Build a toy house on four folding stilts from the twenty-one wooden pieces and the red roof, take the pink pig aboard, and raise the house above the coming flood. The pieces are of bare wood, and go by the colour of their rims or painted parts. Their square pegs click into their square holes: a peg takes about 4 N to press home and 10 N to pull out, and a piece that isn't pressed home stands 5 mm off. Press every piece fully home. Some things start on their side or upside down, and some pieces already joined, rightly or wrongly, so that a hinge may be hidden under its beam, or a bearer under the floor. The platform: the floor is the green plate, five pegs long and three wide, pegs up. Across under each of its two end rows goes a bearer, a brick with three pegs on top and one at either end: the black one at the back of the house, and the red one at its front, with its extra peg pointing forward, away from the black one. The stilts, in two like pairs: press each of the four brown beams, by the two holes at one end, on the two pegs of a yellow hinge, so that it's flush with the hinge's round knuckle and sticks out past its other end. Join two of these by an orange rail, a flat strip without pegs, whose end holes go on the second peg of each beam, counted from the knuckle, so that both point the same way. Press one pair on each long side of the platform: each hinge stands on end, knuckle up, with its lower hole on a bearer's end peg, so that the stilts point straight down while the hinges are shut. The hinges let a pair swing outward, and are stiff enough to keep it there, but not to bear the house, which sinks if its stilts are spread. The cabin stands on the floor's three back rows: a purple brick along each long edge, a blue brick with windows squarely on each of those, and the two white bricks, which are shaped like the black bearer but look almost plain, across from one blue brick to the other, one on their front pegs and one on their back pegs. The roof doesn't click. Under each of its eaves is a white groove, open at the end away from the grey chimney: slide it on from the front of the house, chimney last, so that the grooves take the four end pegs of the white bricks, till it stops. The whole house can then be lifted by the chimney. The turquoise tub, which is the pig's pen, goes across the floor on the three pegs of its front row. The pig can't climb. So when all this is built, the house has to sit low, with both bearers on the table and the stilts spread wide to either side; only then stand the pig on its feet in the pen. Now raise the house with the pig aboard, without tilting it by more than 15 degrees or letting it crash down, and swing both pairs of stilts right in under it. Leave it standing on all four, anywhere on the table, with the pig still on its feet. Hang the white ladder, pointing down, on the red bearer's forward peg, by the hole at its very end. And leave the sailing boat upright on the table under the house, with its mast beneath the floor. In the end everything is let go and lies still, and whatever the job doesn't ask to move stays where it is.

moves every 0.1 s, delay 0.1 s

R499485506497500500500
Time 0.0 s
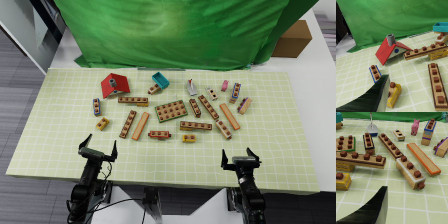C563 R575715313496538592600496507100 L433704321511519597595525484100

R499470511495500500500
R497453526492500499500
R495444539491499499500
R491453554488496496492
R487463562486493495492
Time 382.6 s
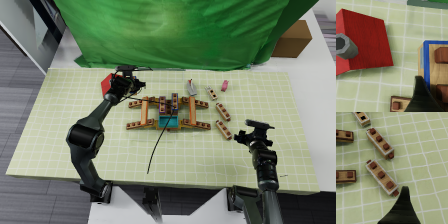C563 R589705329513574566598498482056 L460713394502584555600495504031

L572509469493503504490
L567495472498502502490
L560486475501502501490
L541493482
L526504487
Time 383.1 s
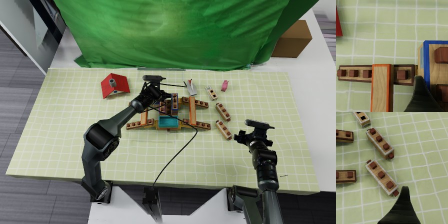C563 R589705329513574566598498482056 L489716381501587549600499499031

L512507493
L503504498
hold
hold
hold
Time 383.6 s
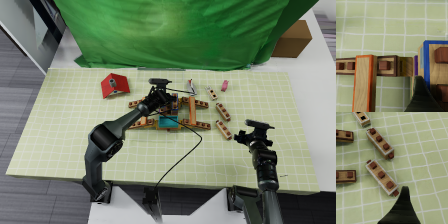C563 R589705329513574566598498482056 L493717378501587549600500499031

L500503496
L500507493
L501506494
L503500497
L503498498
L502498498
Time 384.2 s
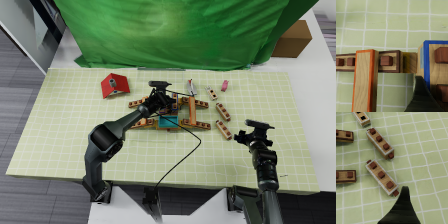C563 R589705329513574566598498482056 L493720377499587549600501500031

L502499498
L502499498
L502500498
L502500498
L502501498
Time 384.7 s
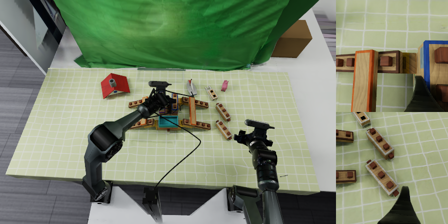C563 R589705329513574566598498482056 L493721377500587550600500500031

L502502498
L502502498
L502503498
L502503498
L502503498
L502503498
L502503497
L502503497
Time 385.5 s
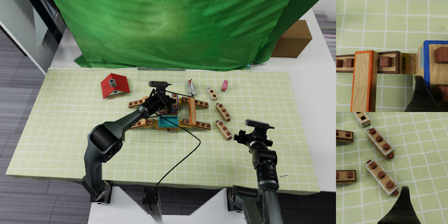C563 R589705329513574566598498482056 L493721377500586550600500500031

L501503498
L501503498
L501502498
L501502498
L501502498
L501502498
L501502499
L499496500501500500490
L498489502502500499490
L498488501
L498487502
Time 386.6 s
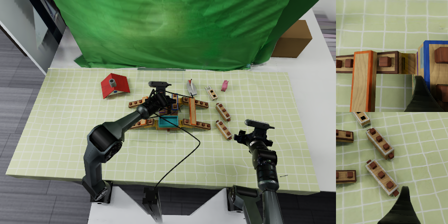C563 R589705329513574566598498482056 L493720377501586551600499499031

L498487502
L497487502
L497487502
L497488503
L497487503
L497487503
L497488503
L497489504
L498492504
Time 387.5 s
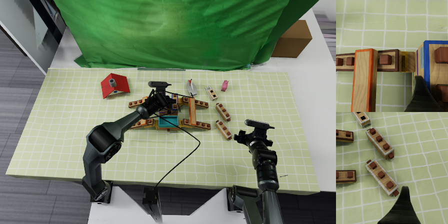C563 R589705329513574566598498482056 L493719377501586551600499499031

L499495503
L500498502
hold
hold
hold
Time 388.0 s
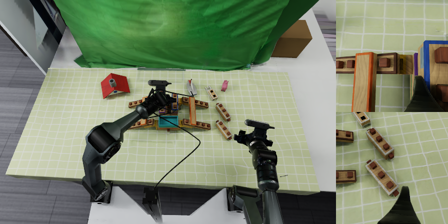C563 R589705329513574566598498482056 L493718377502586552600498499031

hold
L500505499
L501509499499499499490
L501509499
L501509499
L501509499
L501509499
L501508499
L501508499
L501506500
L501505500
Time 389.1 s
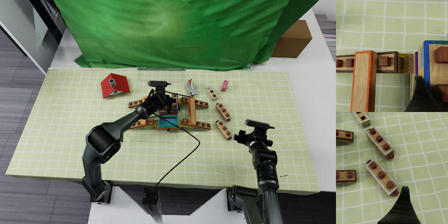C563 R589705329513574566598498482056 L493719377502586552600497499031

L500503500
L500502500
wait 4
L500501500
L500503499
L500503499
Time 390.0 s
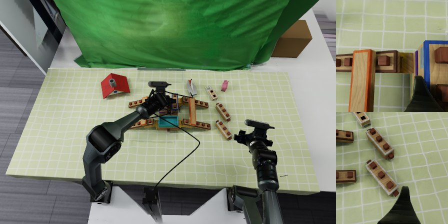C563 R589705329513574566598498482056 L493720377502586551600497500031

L500502500
L500501501
L500502501
L500502500
L500503500
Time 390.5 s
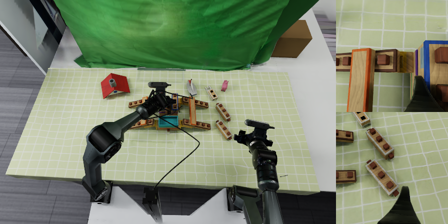C563 R589705329513574566598498482056 L493721377503586551600497500031

L499504500
L499504500
L499503500
L499502499
hold
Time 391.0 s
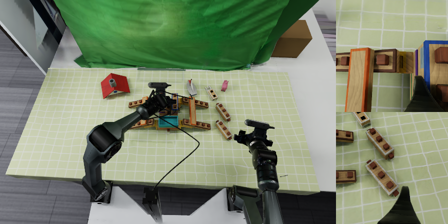C563 R589705329513574566598498482056 L494721377503586551600496500031

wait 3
L494525490493499505490
L488549481487497510490
L482562472482496512490
L475575464478495515490
L474576462477494515490
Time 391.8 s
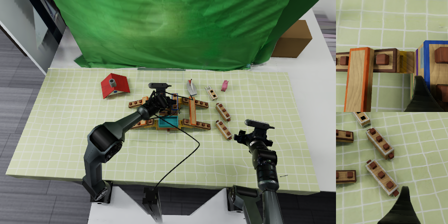C563 R589705329513574566598498482056 L494723377502586551600497500031

L471576459476494516490
L472571459477494515490
L473569460477494514490
L482544475485496509490
L492519490494498504490
L497509496497499502490
L501500501500500501490
L499504499
L499506498
L498506498
L498507498
L498507498
L498507497
L498506498
L499506498
L499505498
L499505498
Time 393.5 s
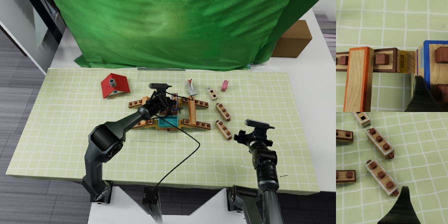C563 R589705329513574566598498482056 L494723377501586551600499500031

L499505498
R517500496500507500500 L499504498499500500515
R533499492500515499500 L499504498499500500515
R547499486500522499500 L499504498499500500512
R552499481501525500500 L501497500
R547499480501523500500 L504475497503500498500
R537499482501519500500 L505459492503500497500
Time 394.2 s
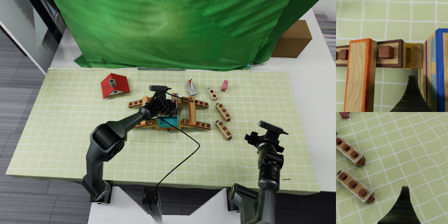C563 R604705324530573561591497459056 L492727376498588548600502501044

R520500489500511500500 L525448495506507494500
R509500495500505500500 L546443499509514491500
R503500498 L566450500512522490510
R502500499 L578457498512526489510
R502500499 L587468492512530489514
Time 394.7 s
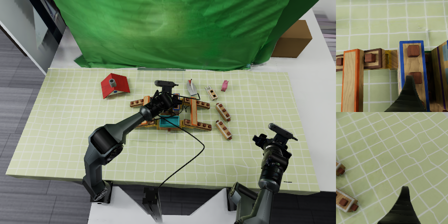C563 R610705320537573557586497448056 L504713374509584553599497488052

R502500499 L587480487511531491510
L583490481510531494515
L581493477510530495511
L579493471511530494514
L578492468512530493510
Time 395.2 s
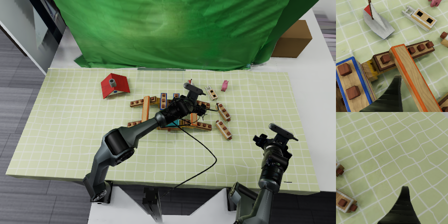C563 R611705320538573557585497448056 L536711365538577551585493447076

L572499463511529494515
L567507460510528496510
L555515462508523498511
L544519465506520499507
L533516480505513498500
